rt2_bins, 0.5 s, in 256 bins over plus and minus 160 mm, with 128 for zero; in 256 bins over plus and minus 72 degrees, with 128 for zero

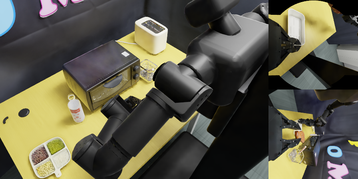R 192 -140 181, 39 89 -22, 92 -40 -1, 41. L 131 91 39, -34 -61 -72, -87 49 -1, 4. Camera -193 561 927, 48 -44 -76, -68 -74 0

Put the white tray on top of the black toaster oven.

0 128 128 128 128 128 128 255 130 128 151 128 128 128 255
